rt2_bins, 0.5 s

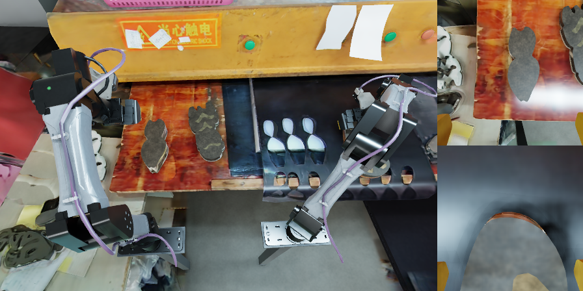R 359 -514 206, 27 3 -96, 5 -100 -2, 93. L 272 275 439, 47 0 -88, 0 -100 1, 93. Camera -154 4 970, 51 -1 -86, -5 -100 -2

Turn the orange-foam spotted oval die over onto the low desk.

0 128 128 122 128 128 128 0 128 128 128 128 128 128 0
